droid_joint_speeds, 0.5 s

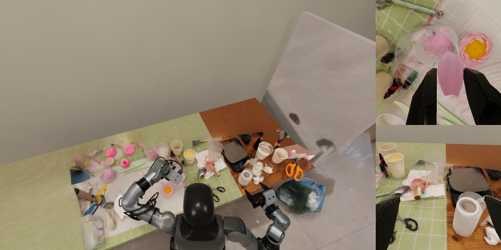R joints 10 -40 -90 -42 53 72 69, 176 -268 236, 87 42 -24, 43 -90 -2, 82. L joints -123 90 -91 -22 -28 14 -83, 241 152 170, 7 -20 -98, -85 51 -17, 26. Camera -110 37 1085, 62 3 -78, 4 -100 -1

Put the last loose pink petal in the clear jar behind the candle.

[0.00, 0.00, 0.00, 0.00, 0.00, 0.00, 0.00, 0.00, 0.00, -0.38, -0.14, 0.22, 0.07, 0.08, 0.03, 0.77]
